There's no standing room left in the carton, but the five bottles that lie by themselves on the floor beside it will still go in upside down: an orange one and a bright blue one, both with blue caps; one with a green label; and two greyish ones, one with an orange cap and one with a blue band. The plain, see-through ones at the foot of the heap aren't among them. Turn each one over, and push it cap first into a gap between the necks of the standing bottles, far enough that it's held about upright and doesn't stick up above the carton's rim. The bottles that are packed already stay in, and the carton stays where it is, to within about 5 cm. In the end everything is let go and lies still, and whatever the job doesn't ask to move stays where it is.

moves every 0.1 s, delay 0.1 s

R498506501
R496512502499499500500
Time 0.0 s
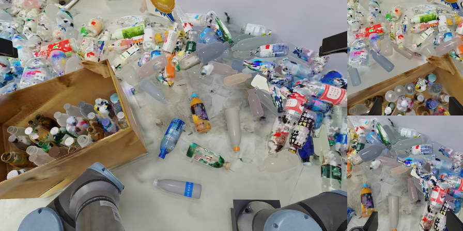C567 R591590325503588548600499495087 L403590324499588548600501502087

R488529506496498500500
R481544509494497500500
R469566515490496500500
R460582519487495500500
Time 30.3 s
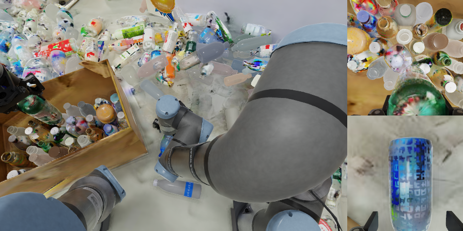C567 R495721315500600499589499455087 L386649319499600500427499432064

R501513500 L500512500
R501513500 L500512500
R501514500 L500513500
R501515500 L500515500
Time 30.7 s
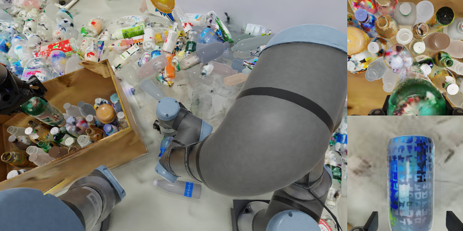C567 R495724315500600499589499455087 L386652319499600500427499432064

R500515500 L500515500
R500516500 L500516500
R500516500 L501516500
R500516500 L501516499
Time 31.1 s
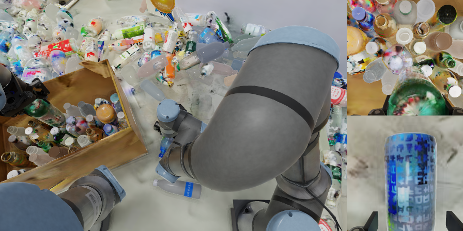C567 R496729315501600499589499455087 L386656319499600500427499432064

R500516500 L501516499
R500516501 L501516499
R500516501 L501516499
R500516501 L501516499
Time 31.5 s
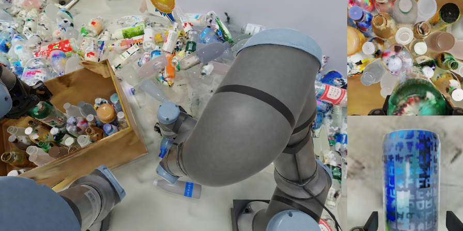C567 R496732315501600499589499455087 L386660319499600500427499432064

R500516501 L500516499
R500517501 L500516499
R500513500 L500516498
R500509500 L501516498
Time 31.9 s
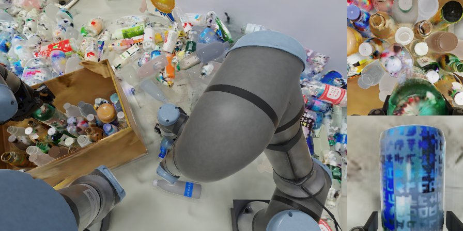C567 R496736315501600499589499455087 L386664319499600500427499432064

R500505500 L501516498
R500502501 L501516498
L501516499
L500516499
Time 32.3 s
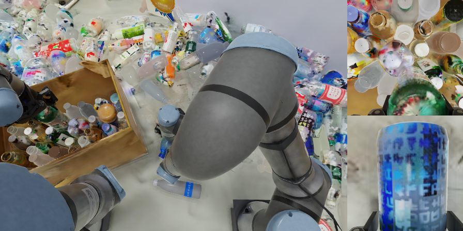C567 R496737315501600499589499455087 L387668319499600500427499432064

L500515499
L500515499
L501516498
L501516498
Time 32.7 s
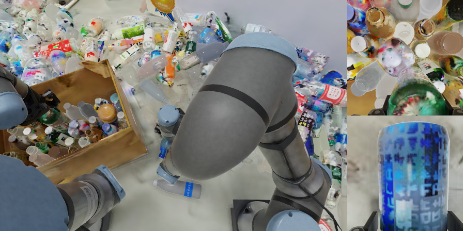C567 R495737315500600499589499455087 L387671318499600500427499432064

L501516498
L501516498
L500516499
L500516499
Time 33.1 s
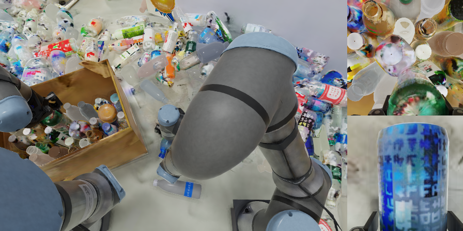C567 R496737315501600499589499455087 L387675318499600500427499432064

L500516499
L500516499
L500516499
L500516499
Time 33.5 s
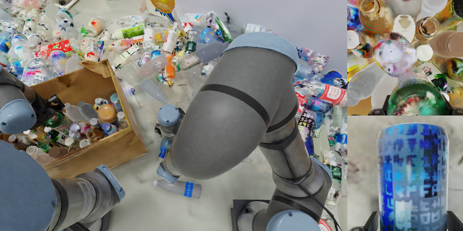C567 R496737315501600499589499455087 L387679318499600500427499432064

L500516499
L500516500
L500516500
L500516500
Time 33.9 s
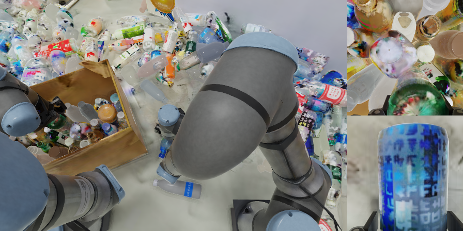C567 R496737315500600499589499455087 L387683318499600500427499432064

L500515500
L500515500
L500515500
L500516500
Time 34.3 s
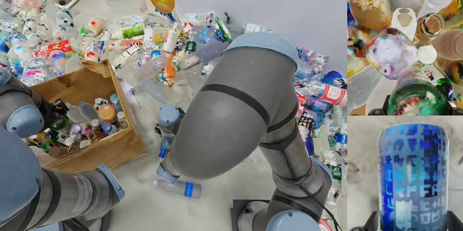C567 R496737315500600499589499455087 L387686318499600500427499432064

L500512500
L500509500
L500505500
L500502500
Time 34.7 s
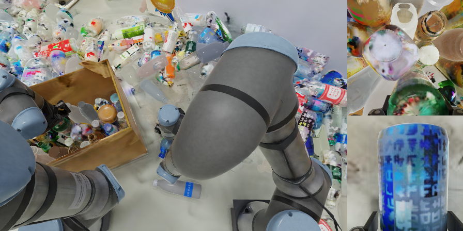C567 R496737315500600499589499455087 L387689317499600500427499432064

hold
hold
hold
R500500499500501500460 L500500500500500499524
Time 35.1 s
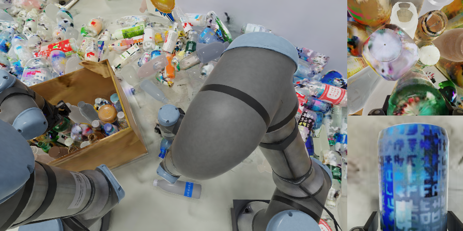C567 R496737315500600499589499455087 L387689317499600500427499432064

R500499499500501500460 L500499500500500499524
R500499499500501500460 L500498500500500499524
L500498501500500500524
R500498500500500500460 L500492501500500500519
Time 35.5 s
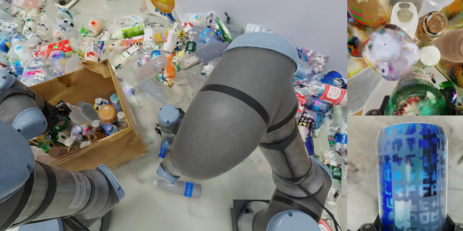C567 R496737315500600499589499454066 L387689317500600499427500432084

R500498500500500500460 L500486501
R500493500500500500460 L503466502
R500488500500499500460 L506448503500499499500
R500469503501497499490 L518426507499496498500
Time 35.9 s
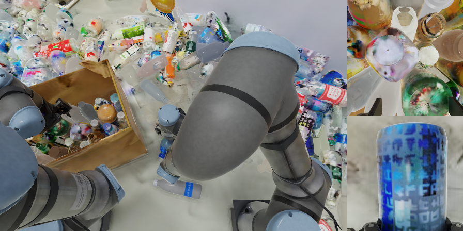C567 R496736315500600499589499454066 L387685317500600499427500432087

R500451505502494499490 L529409511498494496500
R500429514506481498490 L550404517496491493500
R500413522509470497490 L566403522495488490500
R500411531514456497490 L581408527494485487500
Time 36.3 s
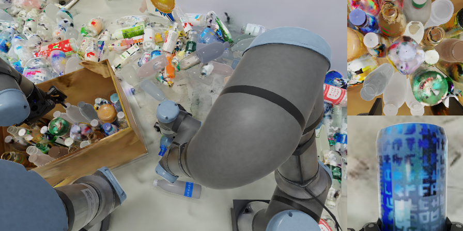C567 R495724317501600502593499463066 L395664321504600497431501428087

R500412538517447497490 L591414531493483484500
R499414543520441499490 L596417534492482481500
R498416545522438501490 L598419537492481479500
R497411547524437505490 L598420540492481477500
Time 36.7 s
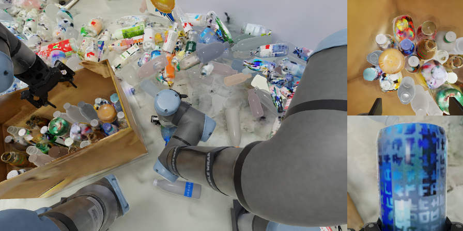C567 R495703326498599517600500506066 L417644328519598493442505418087

R495406547525437508490 L597421543492481476500
R494399546526438512490 L596420546492481475500
R493395544526439516490 L594420549492482474500
R493392541525439521490 L589423549493484474500
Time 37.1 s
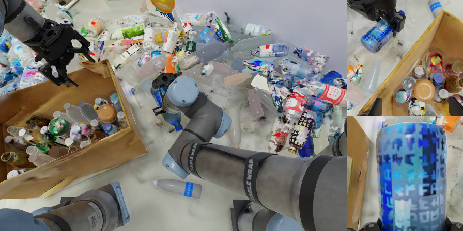C567 R493680337478593530583502556066 L440625339539592492458510410087

R493391539524440524490 L585426548493485475500
R493394536521443527490 L576439542494488478500
R493398533518446528490 L569452536495490481500
R493409528513453526490 L554471526496493487500
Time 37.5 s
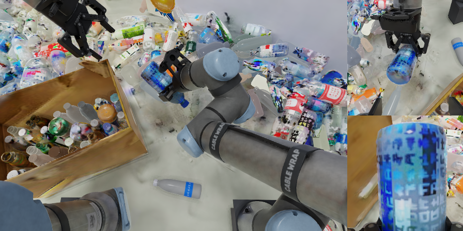C567 R491656346446580526546502589066 L460609350557581493471512405087

R493419524510460523490 L542486517498495491500
R493438517506471517490 L527494510499497495500
R493453512504480512490 L516498506500498497500
R495470508502488508490 L509500503
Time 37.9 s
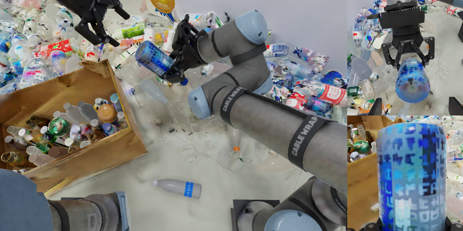C567 R489637351426567510514500599066 L469605354564577494476512404087

R496482505501494504490 L504501501
R498491503501497502490 L502501500
R499496502
R500498501
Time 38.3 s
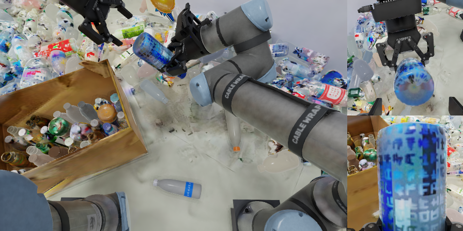C567 R488634352424565508510500599066 L470605354564577494476512404087

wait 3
L503501499
L505503499
L512510497
L517517496
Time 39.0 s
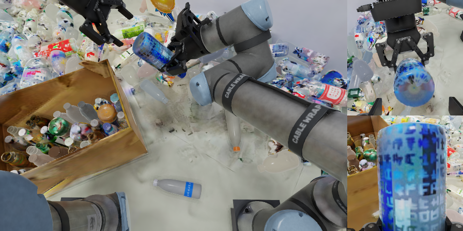C567 R488633352424565508510500599066 L471607354564576494476512404087

L523525496
L527530496
L527530496
L525529497
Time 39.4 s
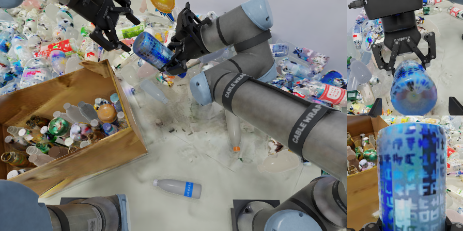C567 R488633352424565508510500599066 L477613353564577494476513404087

L520523497
L515518498
L509512499499500500460
L505506500499500500460
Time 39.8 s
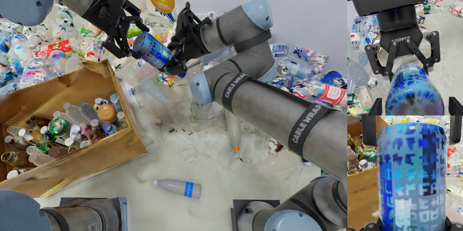C567 R488633352424565508510500599066 L481617352564577494476513404087

L502503500499500500460
hold
L500501500500500500460
L501502499499500500460
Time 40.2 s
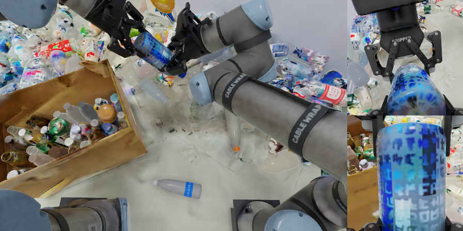C567 R488634352424565508510500599066 L481617352564577494476513404066

L501502499500500500460
L501502499500500500460
hold
hold
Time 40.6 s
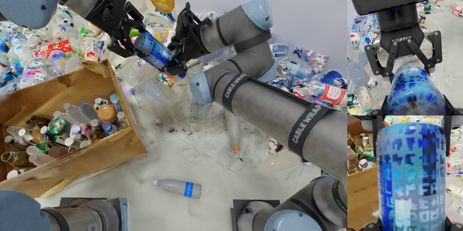C567 R488634352424565508510500599066 L481618353564577495477513404066

hold
hold
R500499500500500501522 L500500499
R500499500500500501522
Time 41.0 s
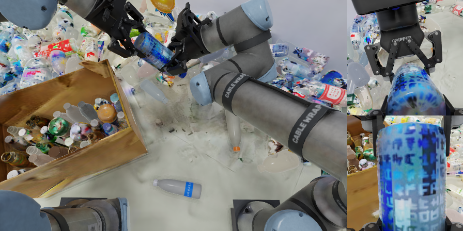C567 R488634352424565508510500599066 L481618353564577495477513404066

R501498500500500501522 L499500499
R501498500500500501522 L499499499
R505496500500500500516 L495495500
R509493499 L491491500
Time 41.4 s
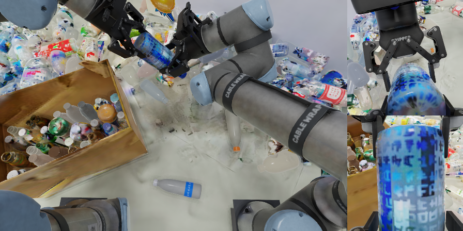C567 R488633352424564508510500599087 L481618352564576494476513404066

R525486498499502499500 L476479497500502503490
R540479496499504498500 L462469493501503505490
R556488493499510494500 L440460482502507511490
R568500490498515491500 L422455472504511516490
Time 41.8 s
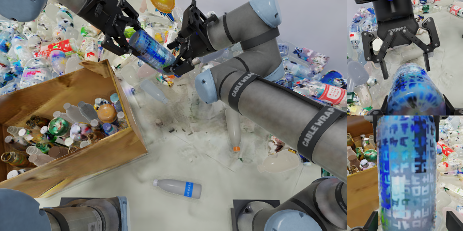C567 R496629352425566510513500599087 L473612351561579493473512404066

R572529487497524485500 L408456462505515521490
R572555485495531481500 L399457455506518525490
R570577484492536479500 L395471453506520527490
R568590483491539477500 L395485454507521529490
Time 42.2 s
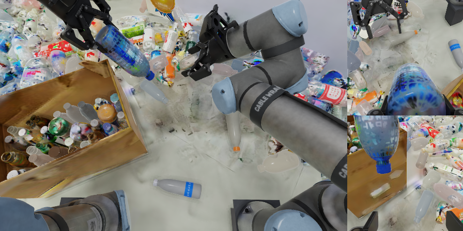C567 R513640348439576523536501593087 L450602341544589490459511410066

R569596481488541477500 L397512458508522530490
R572597480487542478500 L399535461509523530490
R576595478485543479500 L404559466510523528490
R579593476483543480500 L409575470511523527490
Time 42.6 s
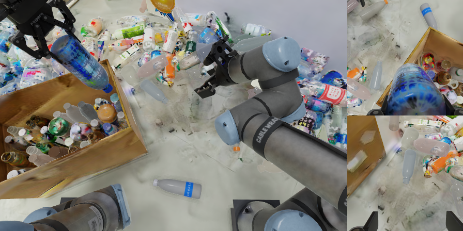C567 R530663344464588530566501575087 L426609332519598492441505420066

R582591474480544482500 L425585475510519522490
R584588472478545483500 L440591480509516517490
R587586469476547485500 L458585486506511512490
R589583467474549487500 L472578490504507508490
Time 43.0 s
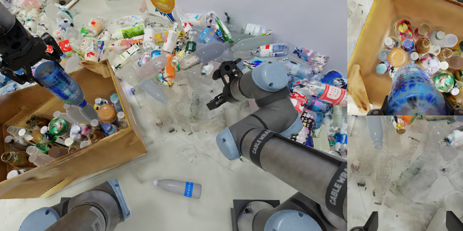C567 R547682339485596524586501550087 L411627328504600498430501429066

R582581468475546490500 L484561494502504505490
R575579470477542492500 L491546496501502503490
R558572476482533495500 L495530497
R543567481486525497500 L497518498
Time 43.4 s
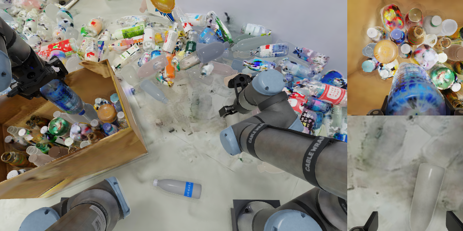C567 R566701331499600507599500515087 L407641327500600500428500431066

R527553488491516498500 L498510499
R516541492495510499500 L499505500
R509527496497505499500 L499503500
R505516498499503500500
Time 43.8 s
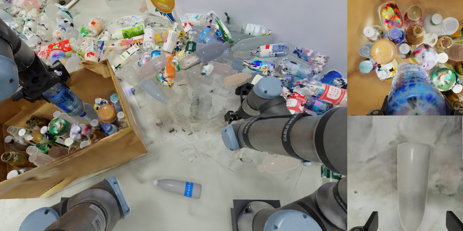C567 R573714328501600500600499502087 L407643326500600500428500431066

R502509499
R501505499
R501503499
R501502499
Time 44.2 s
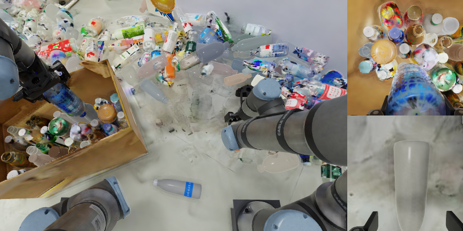C567 R573715328501600500600499501087 L407644326500600500428500431066

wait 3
R501504499 L499502497
R501508500 L498504495
R501511500 L497507495
R501513501 L498510495
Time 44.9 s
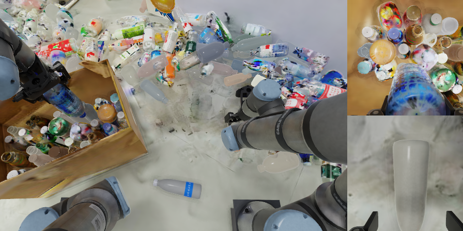C567 R573717328501600500600499501087 L407645326500600499428499431066

R501514501 L498512497
R501515501500501500500 L499514498
R501515501 L499514499
R501515501 L500515499
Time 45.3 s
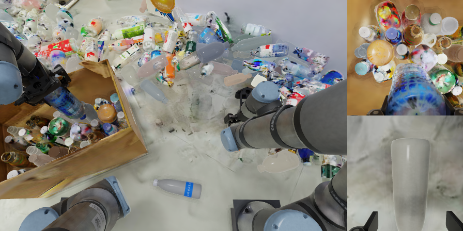C567 R574720328501600500600499501087 L406648325500600500428499431066

R500515501 L500516500
R500515501 L500516500
R500515501 L500516500
R500515501 L500516500
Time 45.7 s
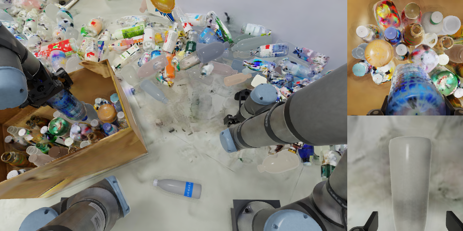C567 R574724328501600500600499500087 L406651325500600500428499431066

R500515501 L500516500
R500516501 L500516500
R500516501 L500516500
R500516501 L500516500
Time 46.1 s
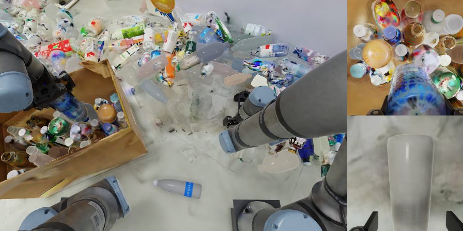C567 R574728328501600500600499500087 L406655325500600500428499431066

R500515501 L500516500
R499515501 L500516500
R499515501 L500516500
R499515501 L500516500
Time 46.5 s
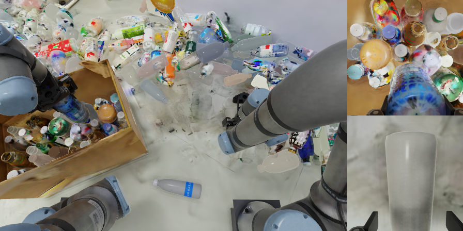C567 R574731328501600500600499500087 L406659325500600500428499431066

R499515501 L500516500
R499516501 L500515500
R499516501 L500515500
R499516501 L500515500
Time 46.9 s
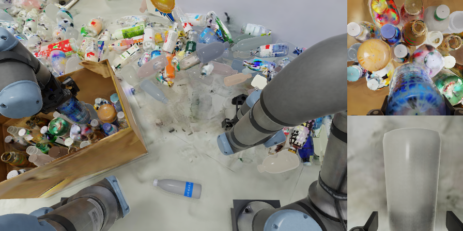C567 R574736328501600500600499500087 L406663325500600500428499431066

R499512501 L500516500
R500508501 L500516500
R500504501 L500516500
L500516500
